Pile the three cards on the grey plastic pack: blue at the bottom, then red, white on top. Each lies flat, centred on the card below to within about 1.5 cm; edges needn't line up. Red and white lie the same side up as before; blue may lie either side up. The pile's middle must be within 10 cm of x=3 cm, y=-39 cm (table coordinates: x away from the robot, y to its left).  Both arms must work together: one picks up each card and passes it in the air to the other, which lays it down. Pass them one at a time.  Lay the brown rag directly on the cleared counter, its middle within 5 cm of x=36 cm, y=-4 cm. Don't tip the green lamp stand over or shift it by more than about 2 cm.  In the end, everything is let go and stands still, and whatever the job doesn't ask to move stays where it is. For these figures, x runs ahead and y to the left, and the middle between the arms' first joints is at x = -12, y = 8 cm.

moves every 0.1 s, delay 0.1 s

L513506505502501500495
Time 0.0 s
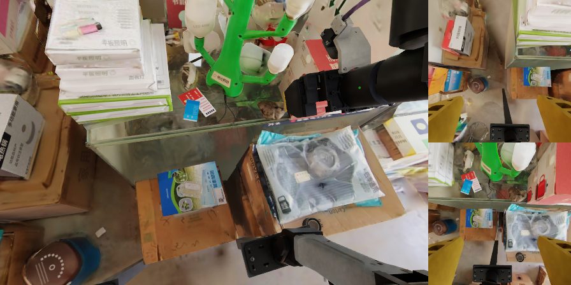C566 R552575312488589545596499527093 L405577278488589544597500526093

L525512511503503500495
L536516514505504500494
L527507511507501501494
L524504512509499502494
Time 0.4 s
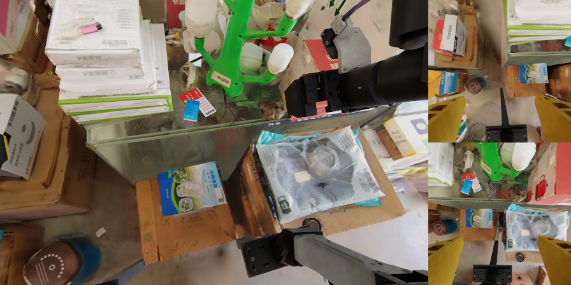C566 R552575312488589545596499527093 L416584282493589544598498518084

L525504515510498502494
L532510517509500502494
L524506514508499501494
L521504515510497501494
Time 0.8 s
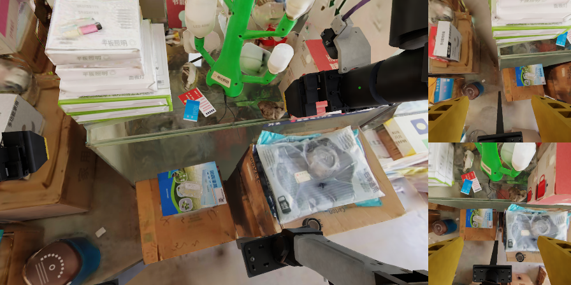C566 R552575312488589545596499527093 L427589285495588548599498513076

L523504517511497501494
L531508518511499502494
L524504515510499501494
L522503517510498501494
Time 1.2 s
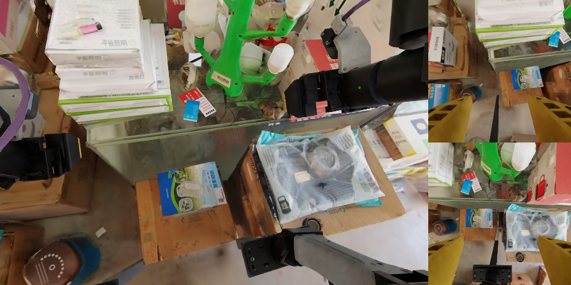C566 R552575312488589545596499527093 L437594289496585552600499509067

L523503518511498500494
L530507520511499501495
L524506517509499500500
L524506519509498500500
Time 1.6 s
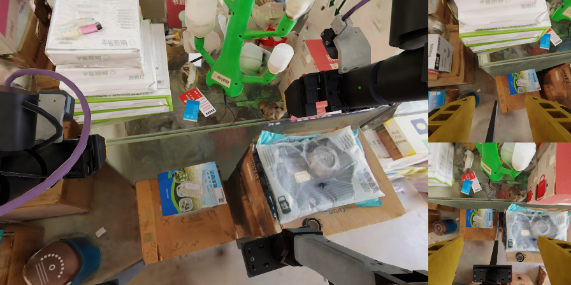C566 R552575312488589545596499527093 L447598293498582558600499506061

L525508521509498500500
L532513522509499501500
L526510518507499500500
L525509519508498500500
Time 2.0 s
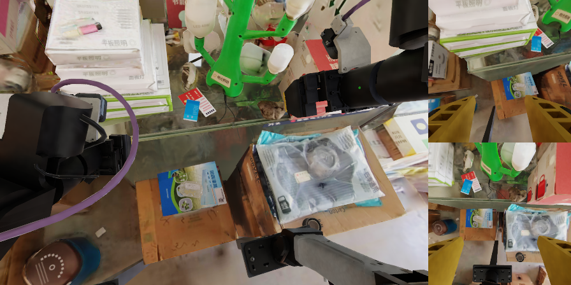C566 R552575312488589545596499527093 L456603297499579561600499502061

L526508521509499500500
L533513522510500500500
L526510518508500500500
L526509519509499500500
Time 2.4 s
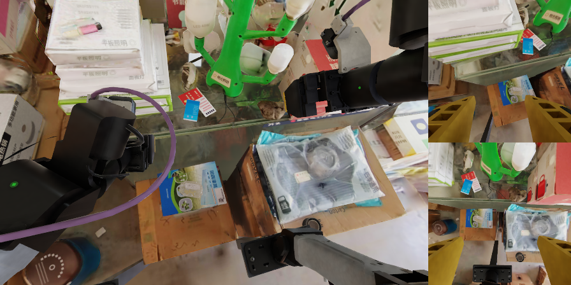C566 R552575312488589545596499527093 L466608301501576565600499499061

L528507521510499499500
L535512522510500499500
L527510517508500500500
L526509518508499499500
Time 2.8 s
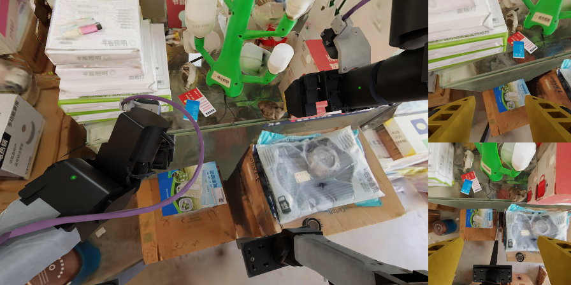C566 R552575312488589545596499527093 L476613306504573568600500495061

L528508520509499499500
L535511521509500499500
L529507518508500499500
L529503521510500498500
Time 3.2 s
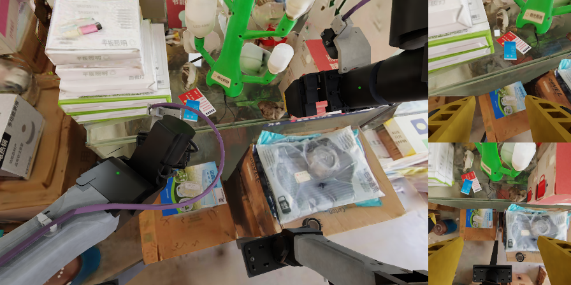C566 R552575312488589545596499527093 L485621309505571570600501492061

L530501527511500497500
L535504530511501498500
L529508535510500498500
L520508540509499497500
